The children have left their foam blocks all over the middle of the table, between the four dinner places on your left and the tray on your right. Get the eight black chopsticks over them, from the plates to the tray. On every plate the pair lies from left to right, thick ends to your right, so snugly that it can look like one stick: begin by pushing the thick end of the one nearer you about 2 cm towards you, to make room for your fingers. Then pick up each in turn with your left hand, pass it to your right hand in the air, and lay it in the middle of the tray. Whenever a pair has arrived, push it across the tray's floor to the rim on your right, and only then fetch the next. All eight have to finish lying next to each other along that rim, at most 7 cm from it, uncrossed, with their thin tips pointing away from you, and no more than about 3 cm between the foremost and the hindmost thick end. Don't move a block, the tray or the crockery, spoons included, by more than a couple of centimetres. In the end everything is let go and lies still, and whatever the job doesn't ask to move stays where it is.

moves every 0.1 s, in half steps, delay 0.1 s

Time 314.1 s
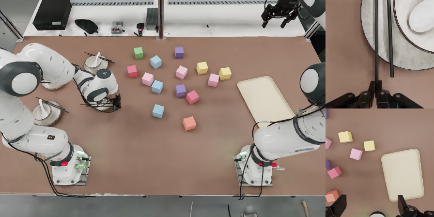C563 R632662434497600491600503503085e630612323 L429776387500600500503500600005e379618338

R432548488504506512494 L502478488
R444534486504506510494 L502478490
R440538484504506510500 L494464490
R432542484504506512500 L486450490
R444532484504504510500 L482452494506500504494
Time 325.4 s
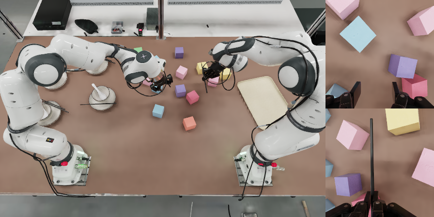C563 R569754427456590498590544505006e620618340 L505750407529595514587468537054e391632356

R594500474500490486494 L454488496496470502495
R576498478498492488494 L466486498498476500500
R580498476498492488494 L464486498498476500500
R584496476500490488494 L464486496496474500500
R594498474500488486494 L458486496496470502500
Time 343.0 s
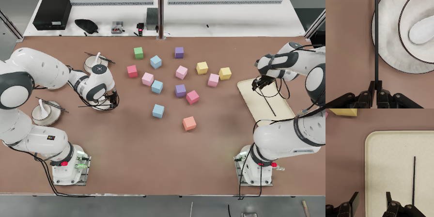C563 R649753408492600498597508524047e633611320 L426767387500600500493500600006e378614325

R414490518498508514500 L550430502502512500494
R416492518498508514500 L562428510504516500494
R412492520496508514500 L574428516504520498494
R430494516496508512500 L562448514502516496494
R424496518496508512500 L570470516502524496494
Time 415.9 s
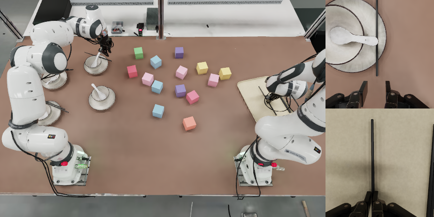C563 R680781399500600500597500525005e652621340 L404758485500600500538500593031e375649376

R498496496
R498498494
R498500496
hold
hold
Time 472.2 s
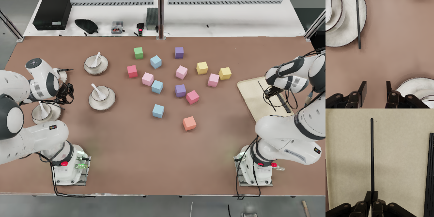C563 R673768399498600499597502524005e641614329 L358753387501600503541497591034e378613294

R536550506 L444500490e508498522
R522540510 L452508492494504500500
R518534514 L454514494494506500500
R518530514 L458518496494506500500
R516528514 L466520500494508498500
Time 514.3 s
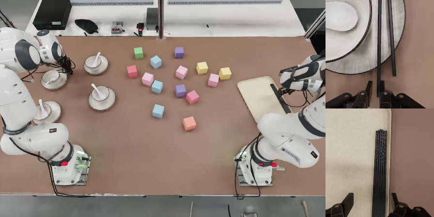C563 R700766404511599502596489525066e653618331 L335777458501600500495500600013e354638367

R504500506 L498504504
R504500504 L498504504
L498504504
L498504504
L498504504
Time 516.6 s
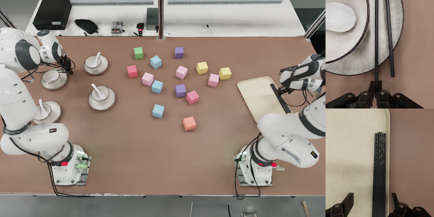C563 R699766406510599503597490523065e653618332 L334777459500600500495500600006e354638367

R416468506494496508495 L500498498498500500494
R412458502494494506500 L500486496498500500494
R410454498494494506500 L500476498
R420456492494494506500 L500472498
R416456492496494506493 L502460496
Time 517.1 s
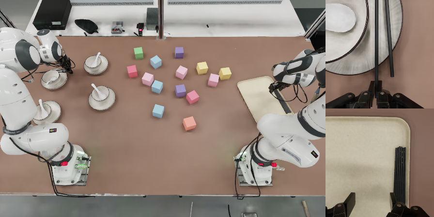C563 R684764410503600502597497522060e648616332 L334777459500600500495500600005e354638367

R412454494496494506493 L502452494
R422460492496494506494 L504450492
R416460492494494506500 L508454508
R412460494494494506500 L514460524
R422464494496494506500 L514470528
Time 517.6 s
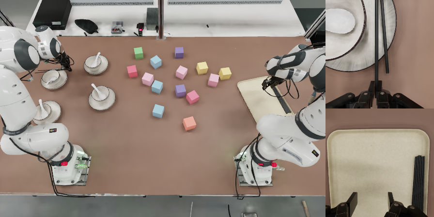C563 R671759413498600501597502523054e641614329 L334772461500600500495500600005e354637366

R416466496496496506500 L522462528
R410466498496498508500 L528454528
R420470496496498506500 L528456522
R420472498496500506496 L540444510500502502494
R422474500496502506500 L550432496502504502494
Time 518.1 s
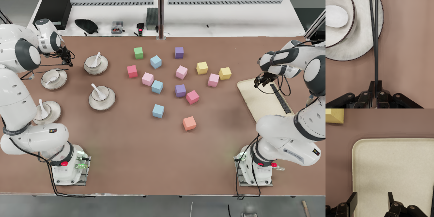C563 R656756415493600499597507524054e636613328 L338765467500600500495500600005e356636366

R418476500496502506500 L562420484502506502494
R436478500 L550428478
R436476502496502504500 L560444466502512500494
R432476502496502506500 L572462454504518500494
R424476506496504508500 L586476448506522500494
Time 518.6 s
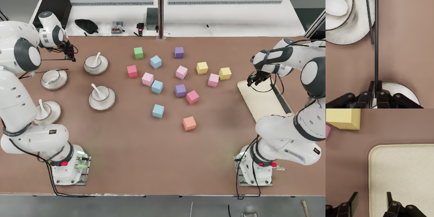C563 R645755416490599498597511522050e634613328 L348755469500600501499499600005e359633362

R436478504498502506500 L572484454506520500494
R434478504498502506500 L574486456508524500494
R430478504496502506500 L576486456510526500494
R422478506496502508500 L584486454510530500494
R432480504496502506500 L568486458510526500494
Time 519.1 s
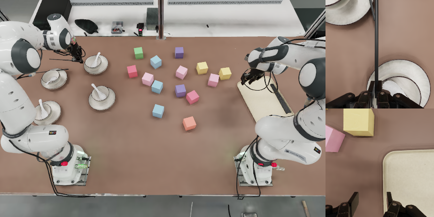C563 R634754418486599498597514520050e632613328 L362755464501600503510497599005e363629358

R430482506496502508500 L570484456510526500494
R428484506496502508500 L572484456510528498494
R420484508496504510500 L580484454510530498494
R430486508496502508500 L564486458510526498494
R428488508496502508500 L568486458510526498494
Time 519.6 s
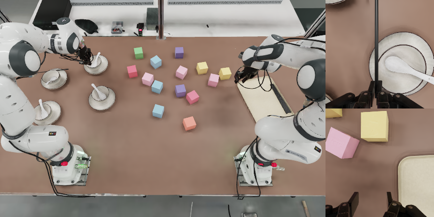C563 R623752420483598498597517518050e630613328 L377755460503600507524493597005e366626354

R424488510496502510500 L572486458510528498494
R414490512496502512500 L582486456512530498494
R426492510496502510500 L566486460510526498494
R424494510494502512500 L566486458510526498494
R422494512494502512500 L568484458510528498494
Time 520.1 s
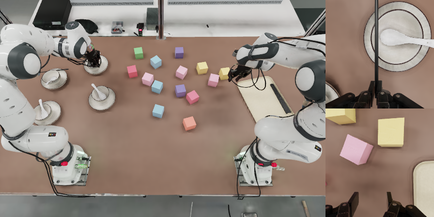C563 R613750422480598498597520516050e629614329 L392755455505599510536489592005e369624351

R414494514494502514500 L576484456512530498494
R424496512494502512500 L562484460510524498494
R422496512496502512500 L566486458510526498494
R420494514496502512500 L568486458510528498494
R412494516496502512500 L576486458510530496494
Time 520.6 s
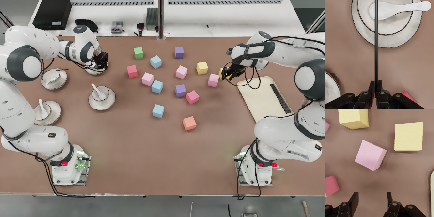C563 R602750424476597497596524514050e629614331 L406755451509599513549485586005e372623350

R424494514496502512500 L560486462510524496494
R422494514496502512500 L562486462510524496494
R420496516496502512500 L566486460510526496494
R412494518496502512500 L576486458510528496494
R424496516498502512500 L560486462508524496494
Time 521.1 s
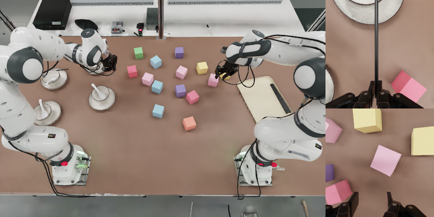C563 R591749426472596497595528512050e629615334 L421755447513598515560480577005e374623349

R420496516498502512500 L564486462508524496494
R420496516498502512500 L566488462508526494494
R412494518498504512500 L576490460510528494494
R422494516498502512500 L562492466508524494494
R420494516498502512500 L566494466508524494494
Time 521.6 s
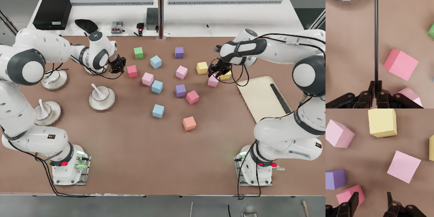C563 R580748428468595497594532510050e629617338 L435753442517597516570477567005e377623348

R418494516498502512500 L570496466508526492494
R412494518498504512500 L580498466508528492494
R424494516498502512500 L566502470506522492494
R420494516498502512500 L572506472504522492494
R418494516498502512500 L576506474504524490494
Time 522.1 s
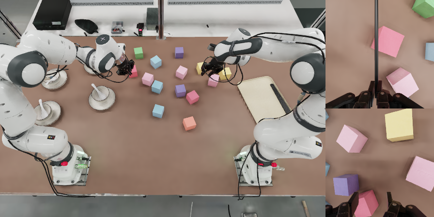C563 R569748431464593497593536509050e629619342 L449752437522596516578473556005e379623348

R410492518498504512500 L588504474506528490494
R422494514498502512500 L574504482506522490494
R422494514498502512500 L580504482504524490494
R420494516498502512500 L584504482504526490494
R412492518498502512500 L594502480504528488494e528518518
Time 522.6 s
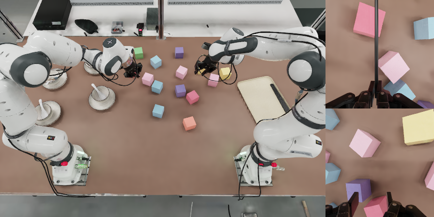C563 R558747433460592498592540507050e628621346 L462753432527595515584469545005e382624350

R424492514498502510500 L578502484504522490494e526516514
R422492514498502510500 L582504482504522490494
R422494516498502510500 L584504480504524490494
R416494518498502510500 L592504480504528488494
R428494516498500508500 L576502484504522490494
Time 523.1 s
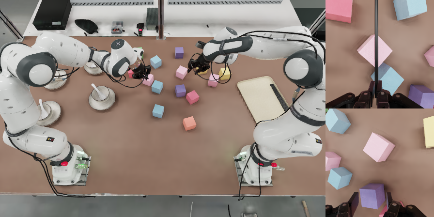C563 R547746435456590499590544504050e626623350 L477752427532594512588466532005e385627352

R426496516498500508500 L580504484504524490494
R426496520498500508500 L584504482504524490494
R420496522500502508500 L596504478504528488494
R434498520500500506500 L580504482502524490494
R430498520500500506500 L582506482502524490494
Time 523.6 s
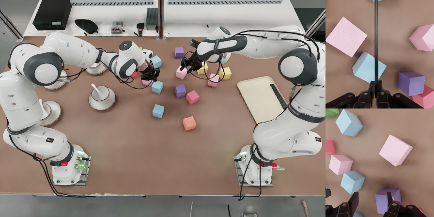C563 R535745437451587499587549502050e624627355 L491752423538592508590461520005e389631356

R424498520500500508500 L584506482502526490494
R418496524500502508500 L588506478502528492494
R414504522500500508500 L584506478502528492494
R418512520500500506500 L572506480502524494494
R426516518 L556506486502520496494
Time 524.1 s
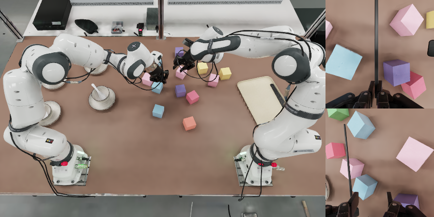C563 R523744439447585499585553500050e621631359 L506752419544590503590456508005e393636360

R440522516 L534504492502514498494
R454524514 L520504496502512498494
R464524512 L510502498502510498494
R472518510 L506502496502508500494
R474514510 L504502494502508500494
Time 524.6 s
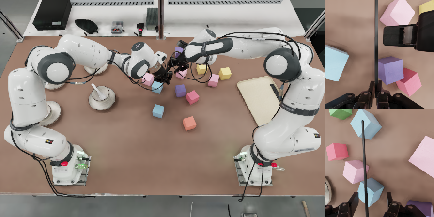C563 R515749440446584499584554499050e617636364 L511753419545589501589455504005e395639362

R474512508 L504502494502508500494
R474512508 L504502494502506500494
R474512506 L504502496
R476512506 L504502498
R478508506
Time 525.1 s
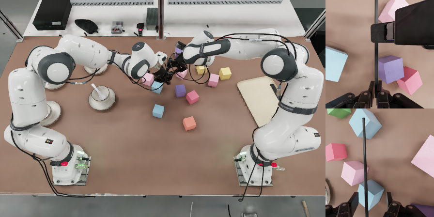C563 R513752441446584499584554499050e616638366 L511753418545589500589455501005e395639362

R482504506
R484500506
R486498506
R486496506
R486496506
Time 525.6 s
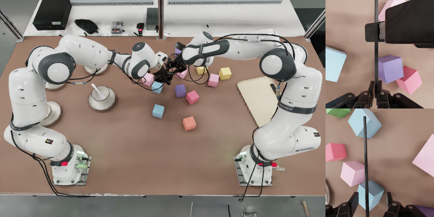C563 R512753441446584499584554499050e615639366 L512753418545589500589455500005e395640362

R488498504
R492500502
R496502502
hold
hold
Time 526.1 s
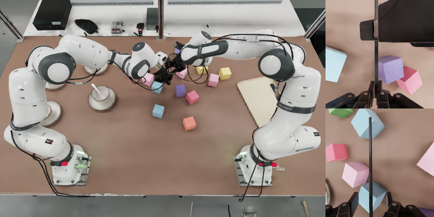C563 R510752441446584499584554501050e614639367 L512753418545589500589455500005e395640362

hold
hold
R502498496
R502498496
R502498496
R502498496
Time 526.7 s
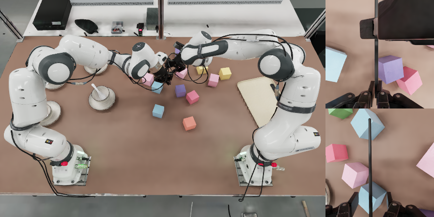C563 R510753442446584499584554500050e614640367 L512753418545589500589455501005e395640362

R502498496
R502498496
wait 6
R502496498500500502460
R502498498500500502460
R500496498500500502460
R500496498500500502466
R502498498500500502481
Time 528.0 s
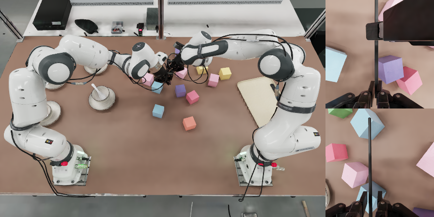C563 R510753441446584499584554501014e614640367 L512753418545589500589455501005e395640362

R504498500500502502490
R504500500500502500494
R504502500500500500494
R504502498500500500494 L496500498
R504502498 L496500498
R504502498 L496500498
R504502498 L496500498
L496500500
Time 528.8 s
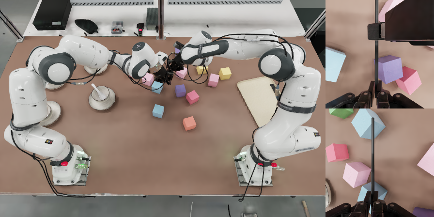C563 R510752442446584499584554500006e615640367 L512753418545589500589455500005e395640362

L494500500500500500540
L494498500500500500540
L486484500500500500540
L480468498500500500540
R508494500 L452464502500492502529
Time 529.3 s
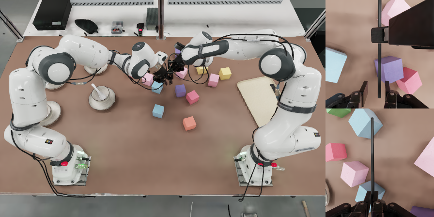C563 R512753441446584498584554500005e615639367 L511753419545589501589455501036e395639362

R520492496502498498494 L428462504500486504516
R526494494 L422470502500484506505
R548496486502498496494 L412478504498480506500
R566496480500498494494 L408486504498476506500
R580496474500496492494 L406494508498472506500
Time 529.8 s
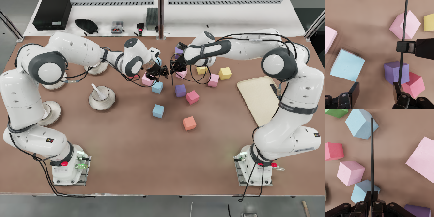C563 R517753441448585499585552501005e617637365 L500748422543590504590457508058e390633358

R588494472500496492494 L404496510498470508500
R592494468500494492494 L406496512500470508500
R592492466498494490494 L408494514500470506500
R566492470498496492494 L434492508502476504500
R564490472498496492494 L434492508500476504494
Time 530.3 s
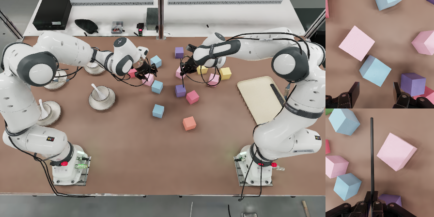C563 R534754437452588499588548504005e623631360 L482749426537592509590462523058e385627353

R566490470498494494494 L430494508500474504494
R578490470498494494494 L422494512500472504494
R562490476498494494494 L436494508500478504500
R566490476500496494494 L434494510500478504500
R566488474500494494494 L430494510500476504500
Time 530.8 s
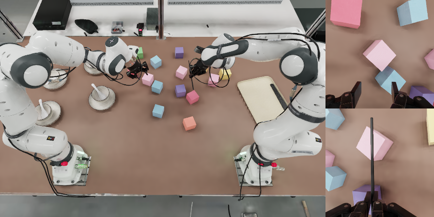C563 R549755433457590498590544505005e626626354 L469749430532594513587465535052e382624349

R574488472500494492494 L422494512498472504500
R558486478498496494494 L438494508500478504500
R562486478498496494494 L436494508500476504500
R566486476500494494494 L432494508498476504500
R576488474500494492494 L422496512498472506500
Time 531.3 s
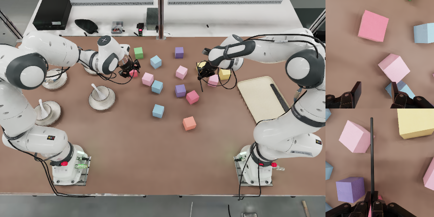C563 R562755429461592497592539507005e629622348 L455749433528595516582468547052e380622346

R558486480500494494494 L438496508498478504500
R560484480500496492494 L434496508498478504495
R564484480500494492494 L432496508496478506495
R576486478500494492494 L422496510496474506495
R562486484500494494494 L438496506496480506500
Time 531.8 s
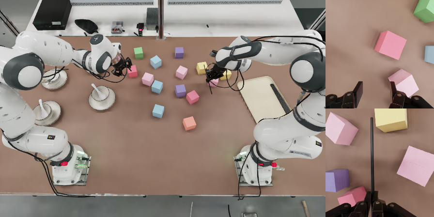C563 R576756425465594496593535510005e629619342 L442750437523596518575471559047e378620343

R566486484500496494494 L434496506496480506500
R570486484502496494494 L430496506496478506500
R578486482502494492494 L420498508494474508500
R562484486502494494494 L436498504496480506500
R564484486500494494494 L432498506496480508500
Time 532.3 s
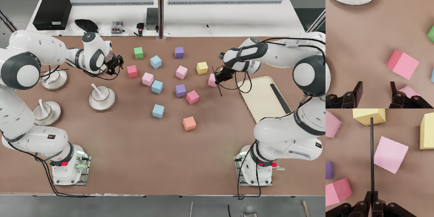C563 R591756421470595496594531512005e630616336 L428750441519597518566474570047e376619342

R568484484500494492494 L428498508496478508500
R578484482500494492494 L418498510494476508500
R562486488500494494494 L434498508496482508500
R568486486502494492494 L430498510496482508494
R572486486502494492494 L428498512494480508494
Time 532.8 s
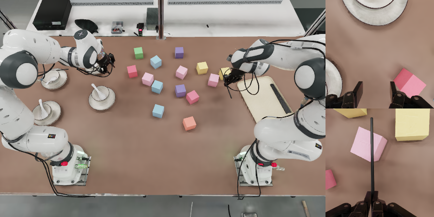C563 R605757417473596496595527514005e629614332 L415750444515597517557477579047e373619342

R582486484502492490494 L418498514494476510495
R566486488500494490494 L434498512496482510500
R570486488500492490494 L432496516496482508500
R576486486500490490494 L432496518494480508500
R588486484500490488494 L420498522492476508500
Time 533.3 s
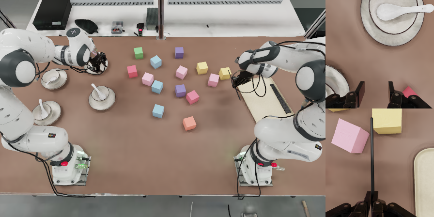C563 R618757414477597497596523516005e629613328 L401751446511598516546481587041e371619342

R572486488500492490494 L436498520494482508500
R574486486500492490494 L434500524494480508500
R576488486500490488494 L430502526494480508500
R588488484500490488494 L422504528492476508500
R570488488500492490494 L436506526494482508500
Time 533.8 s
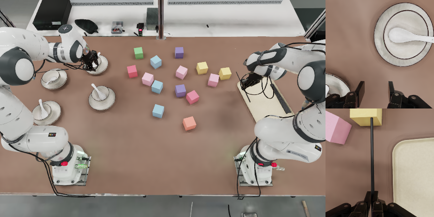C563 R633757410482598497596518519005e630613325 L388750448507599514534484593041e369619342

R574488488502492490494 L432510528494482508494
R578490488502492488494 L430514532492480508494
R590490486502490486494 L420518534490476508495
R574490492502492488494 L436520534492482506500
R576500494502492490494 L432520536492480506500
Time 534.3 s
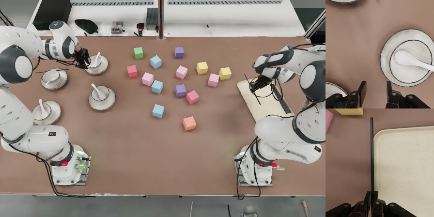C563 R647757406486599497597514521005e631612323 L374748451505599511521488597036e366619343

R578510494502492488494 L428522536492480506500
R588520492504492488494 L418520538490476506500
R570518498502494490494 L434520534492482506500
R566534500502494492494 L430520536492480506500
R566548504502494492494 L428520536490478506500
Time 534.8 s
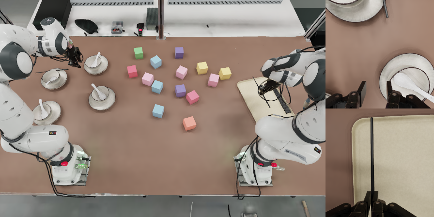C563 R660759402492600499597508523005e634612323 L361749454503600508509492599036e363621347

R572562504502494490494 L418520538490476506500
R558558506500494494494 L434518534490480506500
R558562508498496496494 L428520536490480506494
R560564510500496494494 L422522536490478506494
R566568512500496494494 L414522538490476504495
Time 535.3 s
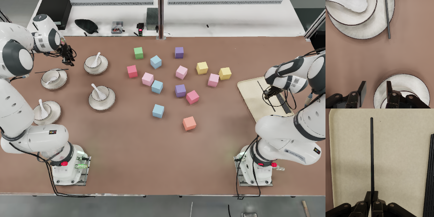C563 R671767398497600500597503524005e640614328 L348749458502600504496496600033e361624351

R552556516 L432522534492480504500
R536550520 L438532532494486504500
R526540526 L448538530494490504500
R522534528500500496494 L454542528494492504500
R522532528 L456540526494494502500
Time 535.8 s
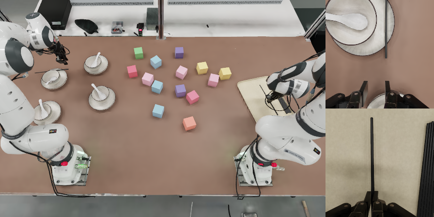C563 R678774396498600500597501525005e647616333 L336751461501600502486498599030e357628356

R520530526 L460536526494494502500
R514526526 L470530522496496502500e496530536
R512526528 L476528520e498528532
R510524530 L482526518
R508524530 L486526518
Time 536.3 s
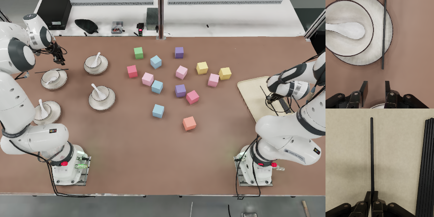C563 R679776396499600500597501525005e649618335 L330754463501600501483499598030e356631359

R508526530 L486528520
R508526530 L486530520
R508524530 L486528518
R508522530 L490526518
R506520530 L494522516
